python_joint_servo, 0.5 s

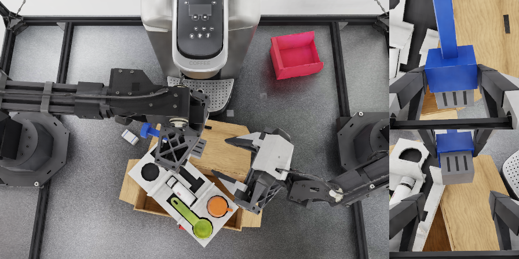R joints 29 -8 35 -73 47 100, -56 -43 228, 37 78 -50, 91 -42 0, 61. L joints -2 14 -9 -1 86 -158, -21 36 204, -1 2 -100, 92 -40 -1, 45. Camera -165 1 815, 27 2 -96, 1 -100 -2
right.servo_j([0.503, -0.146, 0.617, -1.280, 0.827, 1.748])
right.gripper.move(0.061)
left.servo_j([-0.034, 0.242, -0.152, -0.021, 1.507, -2.763])
left.gripper.move(0.045)

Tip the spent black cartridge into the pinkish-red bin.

left.servo_j([-0.041, 0.261, -0.209, -0.020, 1.525, -2.753])
left.gripper.move(0.032)
